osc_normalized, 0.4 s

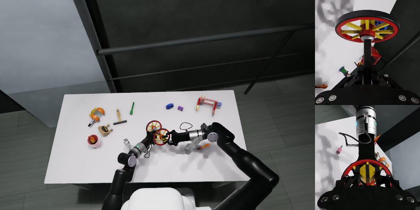R 397 -64 186, 1 97 -25, 64 18 74, 24. L 458 -17 121, 67 -62 -41, 64 21 74, 12. Camera 50 -2 1277, 46 -3 -89, -6 -100 0

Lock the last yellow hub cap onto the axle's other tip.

[0.037, 0.016, -0.032, 0.000, 0.000, 0.000, 0.79, 0.000, 0.000, 0.000, 0.000, 0.000, 0.000, 1.00]
